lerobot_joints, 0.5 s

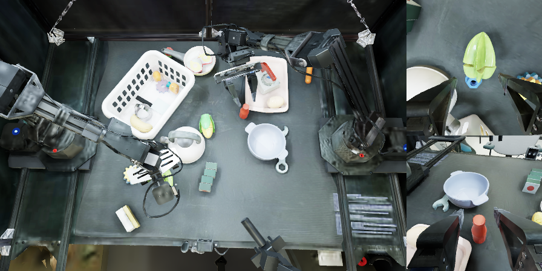R joints -38 47 -18 40 123 -143, 119 -122 102, -91 -31 -28, -31 95 -2, 43. L joints -18 5 31 0 47 43, -102 140 51, -3 -10 -99, -46 89 -7, 61. Camera -279 -2 925, 32 2 -95, 2 -100 -1
{"right_j1.pos": -38.4, "right_j2.pos": 46.8, "right_j3.pos": -17.7, "right_j4.pos": 40.5, "right_j5.pos": 123.3, "right_j6.pos": -143.4, "right_grip.pos": 70, "left_j1.pos": -18.2, "left_j2.pos": 5.4, "left_j3.pos": 31.2, "left_j4.pos": 0.4, "left_j5.pos": 47.4, "left_j6.pos": 43.2, "left_grip.pos": 100}

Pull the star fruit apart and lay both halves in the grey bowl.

{"right_j1.pos": -38.4, "right_j2.pos": 46.8, "right_j3.pos": -17.7, "right_j4.pos": 40.5, "right_j5.pos": 123.3, "right_j6.pos": -143.4, "right_grip.pos": 70, "left_j1.pos": -18.7, "left_j2.pos": 8.5, "left_j3.pos": 32.0, "left_j4.pos": 0.7, "left_j5.pos": 44.5, "left_j6.pos": 42.5, "left_grip.pos": 100}
